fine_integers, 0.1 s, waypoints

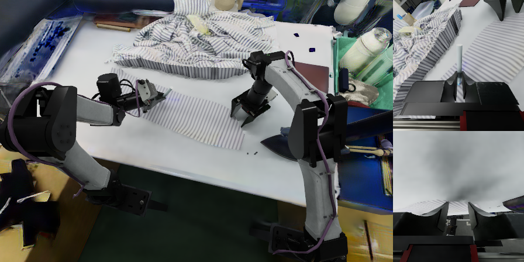R 368 -39 11, -21 17 -96, -60 -80 -1, 52. L 376 258 55, 64 -71 -28, -76 -56 -33, 11. Camera 2 -3 704, 37 14 -92, 24 -97 -5
36790,-3892,1139,-28708,9470,3799,5184,37635,25764,5478,19083,-12838,16776,1122

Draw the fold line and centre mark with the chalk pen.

36256,-5222,-1454,-29448,9890,4083,5226,37690,31557,4322,20166,-12203,16562,0
